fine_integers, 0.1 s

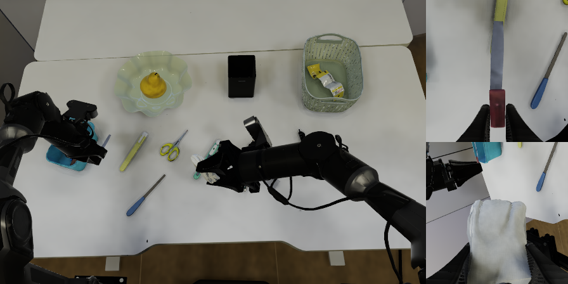R 235 49 232, 0 89 -46, -29 -44 -85, 37. L 299 329 128, -5 -18 -98, -30 -93 19, 10. Camera 8 1 887, 41 6 -91, 4 -100 -5
23470,4896,23223,-20292,3030,1785,3697,29925,32909,12847,29142,-4619,-252,1035

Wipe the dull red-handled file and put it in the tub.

23280,4800,22657,-20428,3102,1810,0,31184,35974,12460,29787,-4472,-261,0
